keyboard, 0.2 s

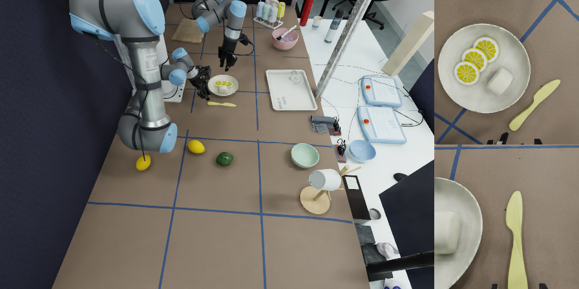R -57 937 997, 45 89 -4, -8 0 -100, 45. L 39 788 1072, -19 97 -14, 58 0 -82, 45. Camera 1000, 0 82 57, 100 0 0

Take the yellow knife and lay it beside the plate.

R> a1 r2 x1 L> x1
